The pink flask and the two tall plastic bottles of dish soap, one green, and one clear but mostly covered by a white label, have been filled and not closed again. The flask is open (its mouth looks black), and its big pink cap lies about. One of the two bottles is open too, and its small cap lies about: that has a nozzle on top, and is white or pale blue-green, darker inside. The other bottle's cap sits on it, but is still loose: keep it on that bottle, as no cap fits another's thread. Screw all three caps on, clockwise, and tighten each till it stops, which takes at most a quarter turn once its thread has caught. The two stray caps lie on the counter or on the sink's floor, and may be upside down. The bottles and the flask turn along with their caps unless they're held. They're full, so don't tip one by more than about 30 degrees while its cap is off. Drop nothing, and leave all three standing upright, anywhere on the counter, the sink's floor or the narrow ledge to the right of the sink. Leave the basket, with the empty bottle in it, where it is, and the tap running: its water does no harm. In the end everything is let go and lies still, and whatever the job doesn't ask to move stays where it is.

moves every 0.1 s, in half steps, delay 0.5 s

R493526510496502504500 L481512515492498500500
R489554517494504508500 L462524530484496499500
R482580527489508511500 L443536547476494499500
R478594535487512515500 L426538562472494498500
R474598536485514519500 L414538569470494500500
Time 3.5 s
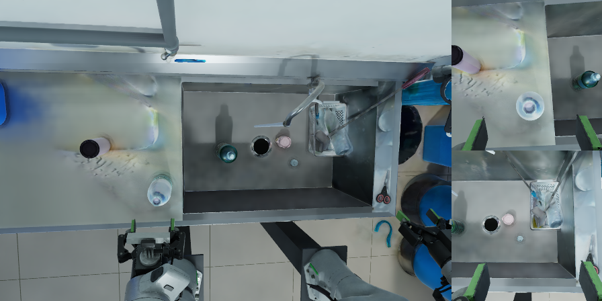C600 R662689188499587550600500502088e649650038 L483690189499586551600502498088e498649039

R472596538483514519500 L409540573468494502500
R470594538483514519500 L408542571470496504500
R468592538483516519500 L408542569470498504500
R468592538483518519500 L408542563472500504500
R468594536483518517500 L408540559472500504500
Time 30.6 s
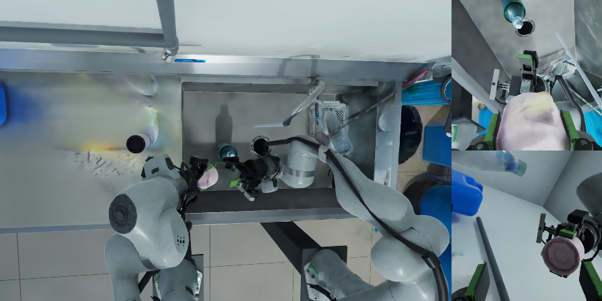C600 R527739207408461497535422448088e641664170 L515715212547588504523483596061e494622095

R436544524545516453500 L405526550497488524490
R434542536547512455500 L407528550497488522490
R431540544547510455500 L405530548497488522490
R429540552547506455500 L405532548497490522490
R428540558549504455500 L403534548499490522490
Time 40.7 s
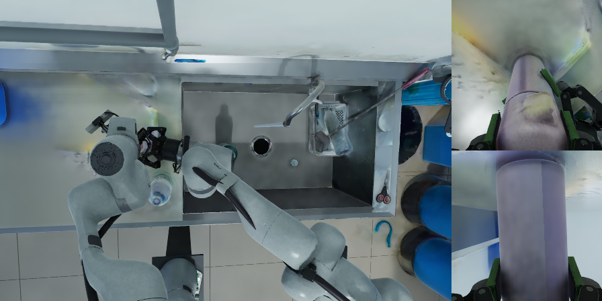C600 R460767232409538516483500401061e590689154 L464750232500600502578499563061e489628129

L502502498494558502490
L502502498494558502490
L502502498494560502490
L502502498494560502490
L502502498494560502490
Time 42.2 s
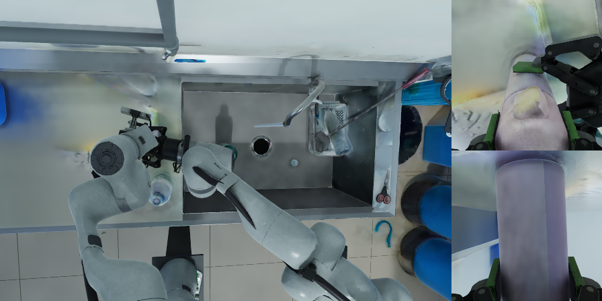C600 R460768233409538516482499402062e590689154 L465750231502600501596498471061e489628129

L496500502496510504490
L496500502498508504490
L498500504498506504490
L498500504498504504490
L498500504
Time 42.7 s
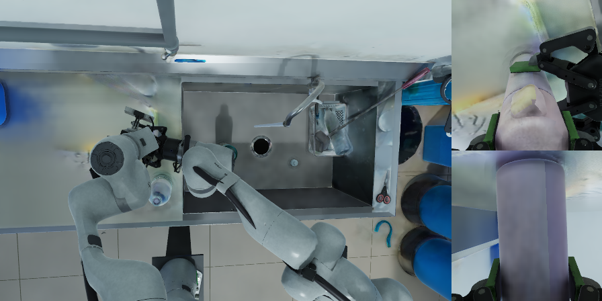C600 R460768233409538516482499402062e590689154 L465750231502600501594499466061e489628129

L498500504
L498500504
R500500498500498500527 L498500504498504502527
R500500498500500500527 L498500504498504502527
R500500498500500500527 L498500504498504502527
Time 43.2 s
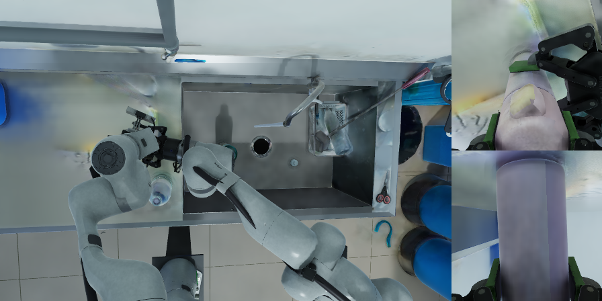C600 R460768233409538516482500402062e590689154 L465750231501600501593499464061e489628128

R502500500500500500521 L495498510500500502520
R504500502498502500508 L487492517504496504508
R504498502 L483490517504496504500
R504498502 L483490517504494504500
R504498502 L487490517504494502500
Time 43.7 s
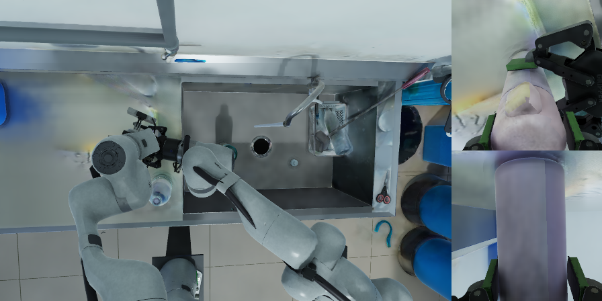C600 R459767232408537515484501401079e590690154 L466751229502600498592498461079e489628129

R504500502 L493494514
L497498510
L500502506
L500504502
R502500498 L500492502
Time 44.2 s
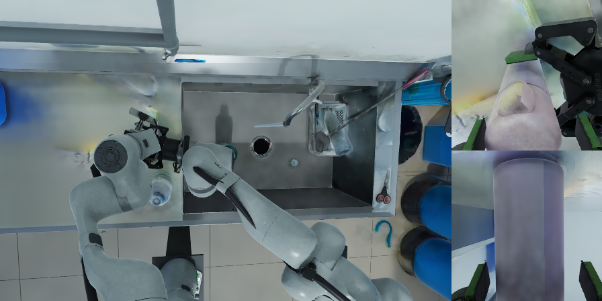C600 R460768232408537515484501401088e590690154 L465750230501600499592499461087e489628129

R504500498 L502478502
R524498495 L502446500
R545498493 L502420496
R561496488 L505400490
R581490483 L529406484498504504492
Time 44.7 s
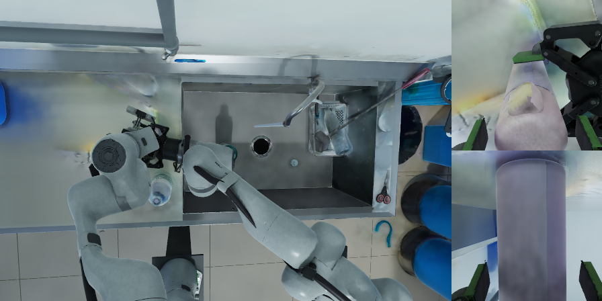C600 R460768232408537516483501401088e590689155 L464750231500600500593500463087e489628129

R594486476 L555420479498510508492
R600490468 L584450475496510508487
R604496462 L604474474496510508495
R605504458502496502500 L610494473496510506490
R603510456 L606506468496508504495
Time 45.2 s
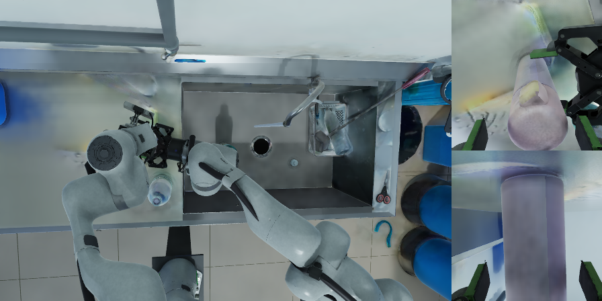C600 R466769233409537517481499402088e594685156 L463740235500600501593501462087e490628127

R601512456 L600516464496506502491
R599514458504498504500 L594522464498506502500
R596512462506498504500 L590530465498506502493
R596510464506498506500 L588536467
R596508466506498506500 L584544469
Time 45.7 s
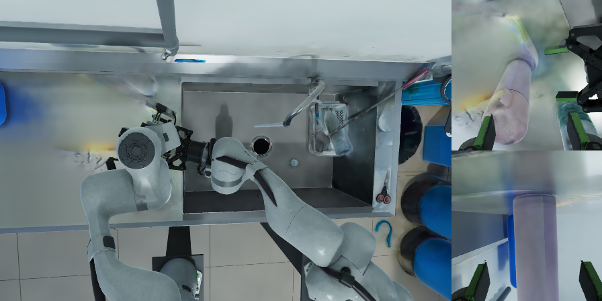C600 R483772229409537518480498402088e603673160 L480736236495600500590505457068e493626124

R596508468506500506500 L582552471502504502500
R596506472506500506500 L578560471
R596506472506500506500 L576566471
R596506476506500504500 L574570470500504500500
R598506478506502504500 L570572470
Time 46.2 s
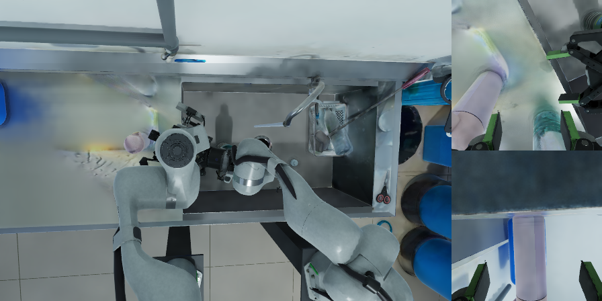C600 R501778223408536518480498402088e612666161 L497742233494600498589504455062e496626125

R597508480506502504500 L568574468
R595508482506500506500 L566574468
R595508484506500506500 L564574466500504498500
R595510484506498506500 L564574466
R593512482506498504500 L562574464
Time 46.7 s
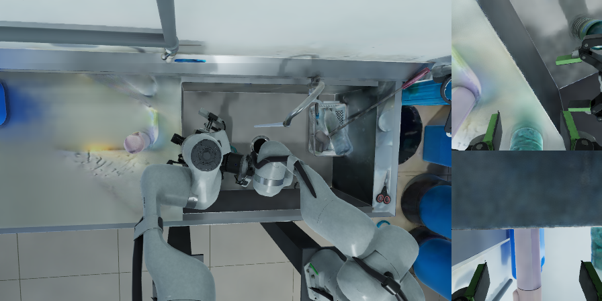C600 R518783218408534519480498402088e620662163 L511753230494600499588505454062e498628129

R591514481506494504500 L562574464
R589518479506492504500 L562572464
R587522481504492504500 L562572464
R585532483504492504500 L562572464500502498500
R581542485504490504500 L562572462
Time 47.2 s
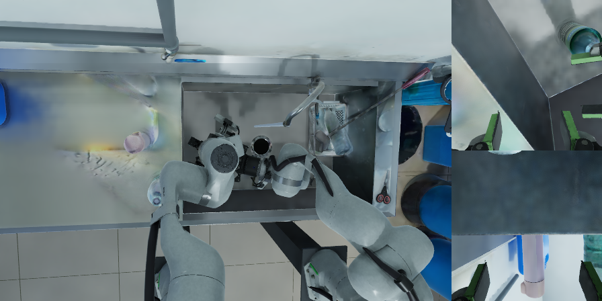C600 R536789216408532522476498403088e627660165 L524767226495600499588504452062e501631135

R575554487504490504500 L562572462
R571564488504490504500 L562572462500502498500
R563574490504490504500 L560570464
R557580491506490504500 L560570468500504498500
R548588497506490504500 L554572473500504496500
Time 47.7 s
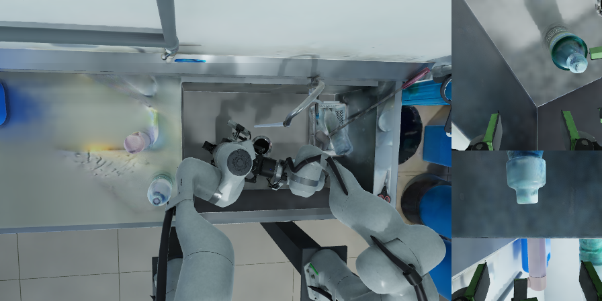C600 R553794214408531523476498403088e633662167 L536780222496600500588504452062e505636143

R542594501506490502500 L551576479500502494500
R534600502504488502500 L531556490
R528602502504488502500 L514534497
R520606503504488504500 L500514504
R516608503506488504500 L494498506
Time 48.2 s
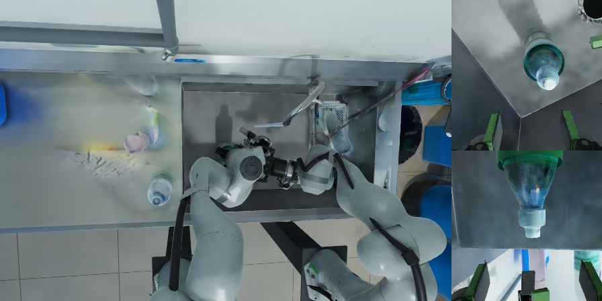C600 R566806211408531522476498403088e638670172 L549794215498600499587501450062e509642150

R512610501506488504500 L494494504
R508612500506488504500 L494494500
R504582500504490504500 L494494498
R500576500504490502500 L496494498
R500568498504490502500 L496494498
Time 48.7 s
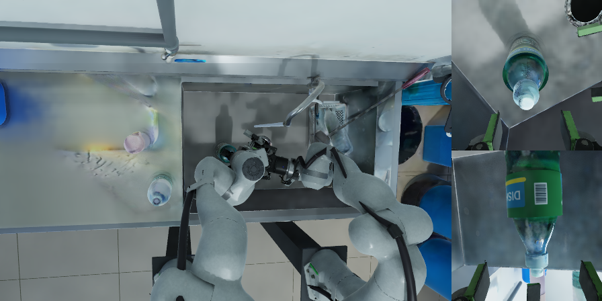C600 R572823211408532521478498403088e640684178 L554801214501600499587498451062e512647155

R498564498506490502500 L496492498
R498552496506488502500 L496492498
R494548496506488502500 L496492498
R492542496504488502500 L496494496
R490538495504488502500 L496496494
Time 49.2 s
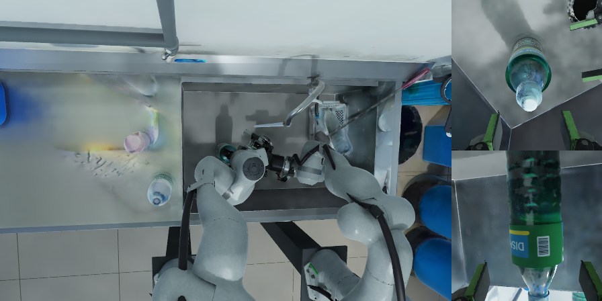C600 R572838211407532520478498403088e640698180 L553802214500600499587499450062e513647155

R489536491504488502500 L496498494
R487534491504488502500 L496498492
R487534489504488500500 L496498492
R487534489504488500500 L498498494
R487532489502488500500
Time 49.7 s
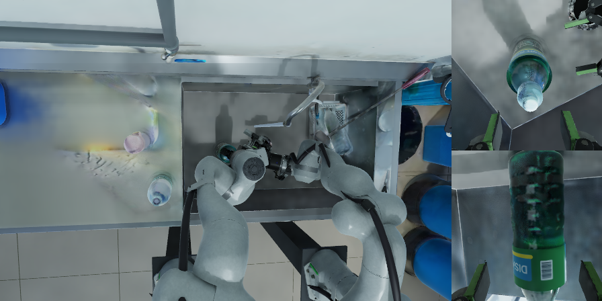C600 R572844212407532521478499402088e640706180 L553801215500600500587500450062e513646155

R489528489502488500500
R491524489502488500500
R493520488502488500500
R495516488502488498500
R495514488502488498500
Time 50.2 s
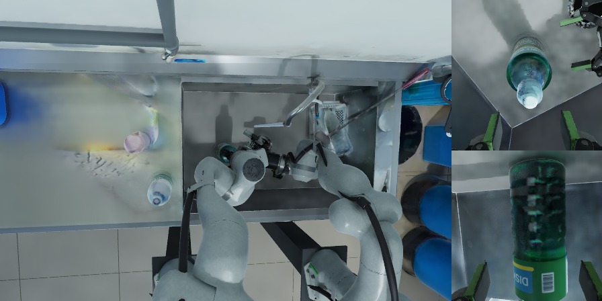C600 R571848212407531521478499402088e640710180 L553800214500600500587500450062e513646154

R495514488502488498500
R497514490502490498500
R498514494500494498500
R502510496
R502506498
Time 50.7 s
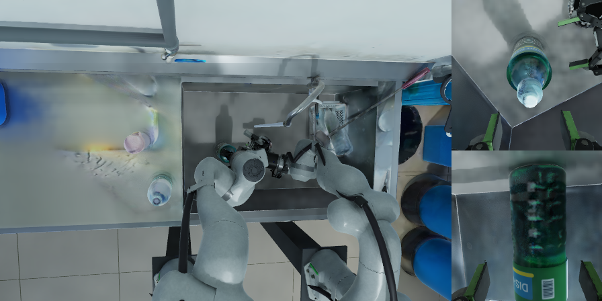C600 R570849212407530520479499402088e639712180 L553800214500600500587500450062e512646154

hold
hold
hold
hold
hold
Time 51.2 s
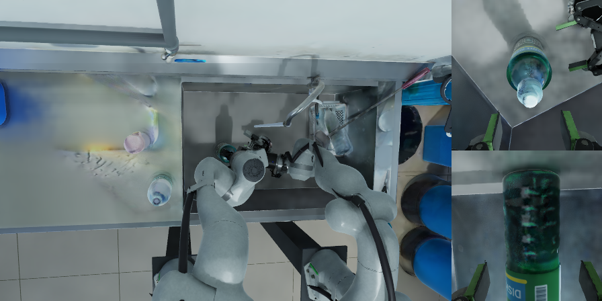C600 R569851211406531516483500401088e639713180 L553800214500600500587500450062e512646154

hold
hold
hold
hold
hold
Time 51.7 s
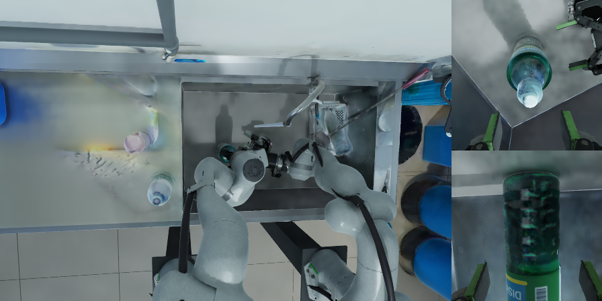C600 R569851211406531516483500402088e638713180 L553800214500600500587500450062e513646155

R480494505 L500522502
R457492507 L500542502
R431490512 L500566502
R419490515 L500584504
R429492518 L501584510
R441494518 L505576516
R455498521502508500500 L507562520
R463500522502510500500 L507548522
R469500522500510500500 L507540520
R477502519500510500500 L505532520
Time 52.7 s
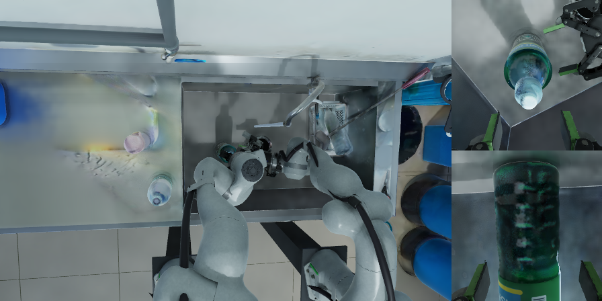C600 R559850211406531513486499401088e635713179 L552807211499600498587500451062e514649157

R479504517500510502500 L505528518
R477504517500510502500 L503528518
R477506517500510502500 L503528518
R473508514500508500500 L503530518
R475510515500508500500e476512493 L503530518
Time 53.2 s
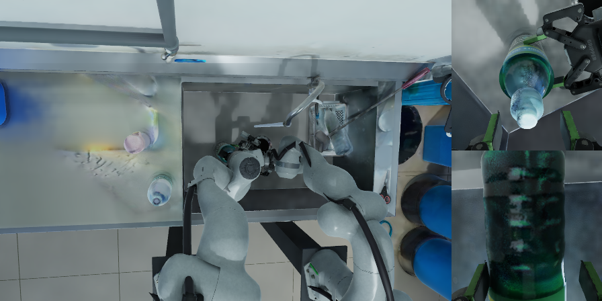C600 R552849212406531513487500401088e631713178 L552812212500600498587499451062e515653160

R479510513500510502500 L505528518
R485510511500510502500 L505526518
R493512510502508502500 L505524518
R497512510502508502500 L503524516
R499512510502508502500 L503522514
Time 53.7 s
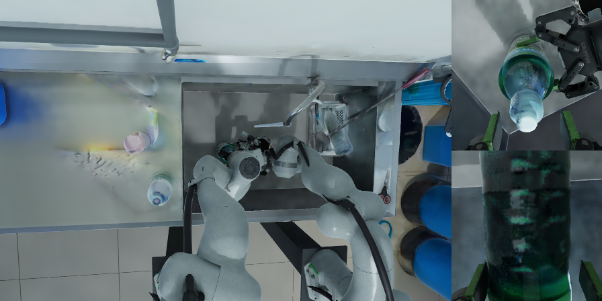C600 R549848213406531512487500401088e630713178 L552813212500600498587499451062e516654161

R499512510502508502500 L502518508
R500510508502508502500 L502510506
R498506508
R498500506 L500496502
R500498504 L498492500
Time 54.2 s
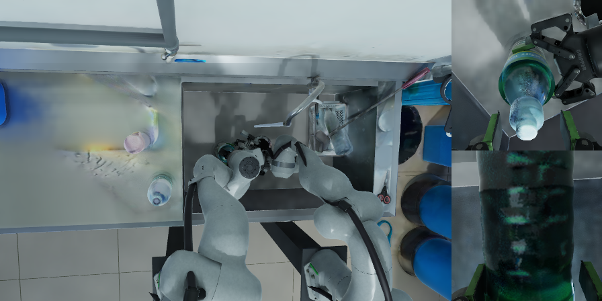C600 R548848214406532513486499401088e628714178 L552815213500600499587500450062e517656162

R500496502502500500460 L498492498500500500460
R502496500502500500460 L498494496500500500460
R500496500500500500460 L498494496500500500460
R500498498500500500460 L498494496500500500460
R500498498500498498460 L502494492500502500466
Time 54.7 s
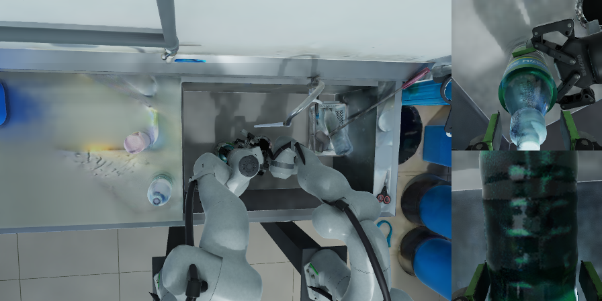C600 R547850215406531517482499402088e628715177 L553817214500600500587500450062e517658163

R500498498500498498460 L502494492500502500466
R500498498500498498460 L502494492500500500466
L502494492
L502494492
L502494492
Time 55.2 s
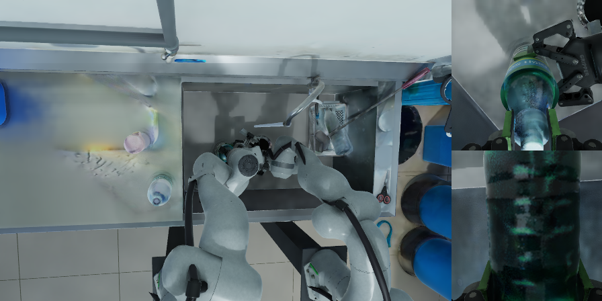C600 R548849215406530517482500402072e628715177 L552817215500600500587500450035e517658163

L502494492
L502496492500530500490
L502496494500558500490
L502498494498582500490
L500498496498592498490
L498498498496596498490
L496498502496596498490
R504500502 L498498504496598498490
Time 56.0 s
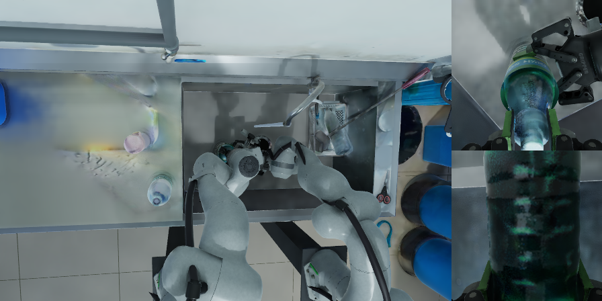C600 R548849215406530517483501402072e628715177 L553817214499600501581501442035e517657163

R506500502 L498498506496598498490
R506500502 L500498506496598500490
R506502502 L502498506496598500490
R506502502 L502500508496600500490
R506502502 L503500510496600500490
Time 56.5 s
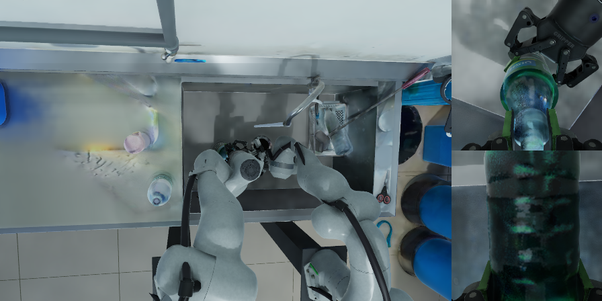C600 R547849215406530516483502401072e628715177 L553817213499600501534502406035e513658164

R506504502e492498498 L499502510496574502490
R506504502e492498498 L497502512496546502490
R506504502 L497504514498526502490
R506502502 L497504514498518502490
R506502502 L495504514498514502490
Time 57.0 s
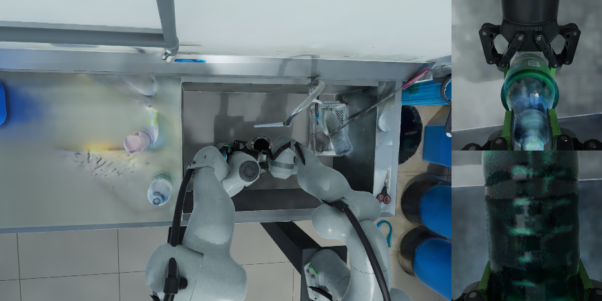C600 R547849215406530516483501401072e628715177 L553816212500600501475501403035e508658166

R506502502 L495504514498512502490
R506502502 L495504514498510500490
R504502500 L493504512498508500490
L491502509
L492502508
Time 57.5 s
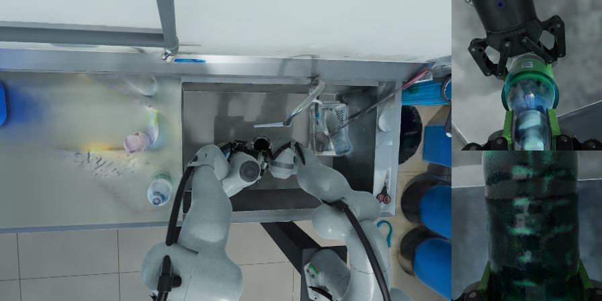C600 R547849215406530516483500401072e627715177 L553816212500600501460501408034e506659167

R498500496 L494502506
R496498496 L498500504
R498498496 L498500504
R498498496 L498500504
R496498496 L498500504
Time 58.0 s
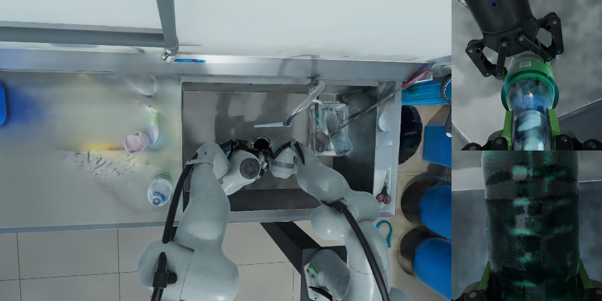C600 R548849215407532516483499402072e627714177 L553816213500600499456500410034e504660167

R496498496 L498500504
R496498496 L498500504
R496498496 L498500504
R496498496 L498500504
R496498496 L500500504
R496498496
R496498498 L500500504
R496498498 L500500504
R498498498500500502516 L500500504500498500528
R498498498500500502516 L500500504500498500528
R498498498500500502516 L500500504502498500528
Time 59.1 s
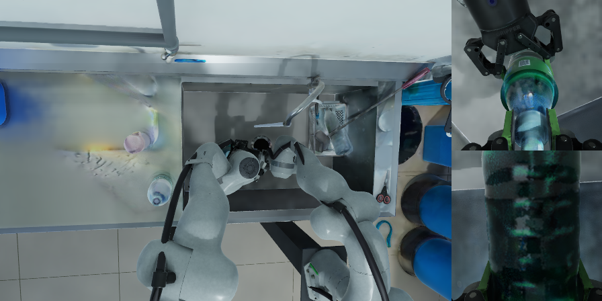C600 R548849215407532516483500401072e626714177 L553817213500600499455499410034e504660168

R498500500498502502512 L502500502500498500520
R502504502 L505502490498500500508
R504504504494502498500 L507504482
R504504504494502498500 L507504482
R504504504494502498500 L507504484
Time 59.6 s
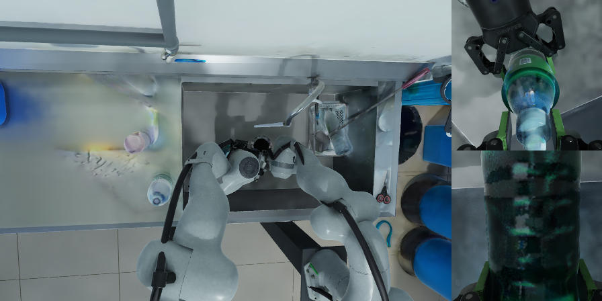C600 R547849214406530516484502401088e626714177 L552816215499600500456500410054e504660168

R504504504 L505504486
R504504504 L501502488
R502502504 L500502492
R502500506 L500500496
R504498504 L500470498
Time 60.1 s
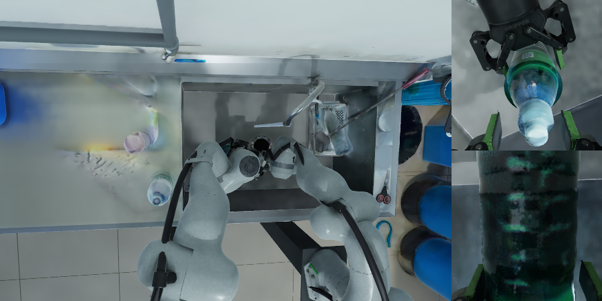C600 R547849214406530516484501401088e626715177 L552816215499600500455500410062e504660167

R510498503 L502438500
R512496503 L500424500
R536496498 L490402501
R563496490 L480388501500500500500
R561494486 L478408499
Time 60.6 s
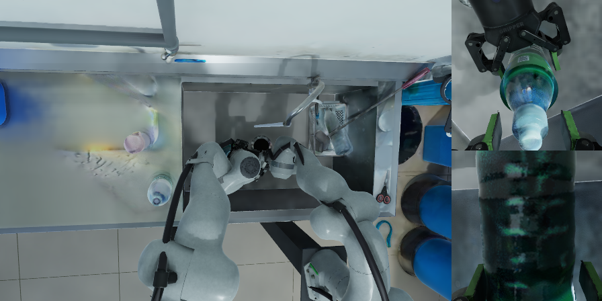C600 R548850214406531516483499401088e627715177 L553816214499600500455499411062e504659167

R573490478506494500500 L470406500498502500506
R578484475512488497500 L468406504496502498506
R572480474523476489496 L461400510494500496509
R564476476529466484500 L453396517494498496500
R555472477533460480493 L443398519492496494506
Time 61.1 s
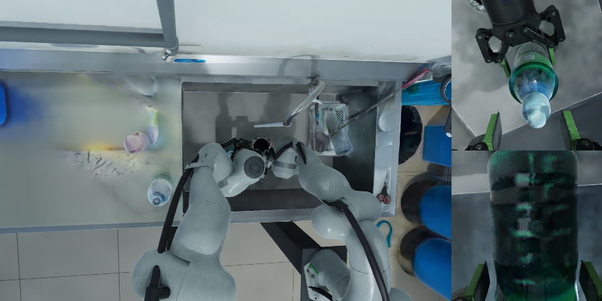C600 R554851215407533517481498402088e629714178 L555804215500600499458499409062e501652162

R551474477535456478500 L439400520492496494500
R554478471538452476494 L437404518491494491500
R556484469538452474500 L435406520491494491500
R558486467538452474495 L433408520491494491505
R560486468538452476500 L433410522491492489505
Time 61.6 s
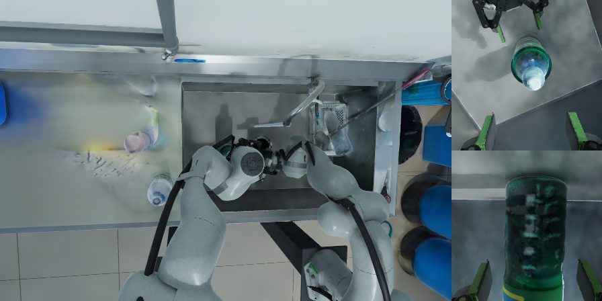C600 R566852213408538512491510401084e632712179 L550789218503600495460497408071e495644154

R562486468537450478495 L434408524491492487507
R564486470539450478500 L434408524491490487500
R562484472539450480493 L433408522491490487505
R560484472537448482500 L433408520491490485500
R556482471537448482494 L431408518491490483505
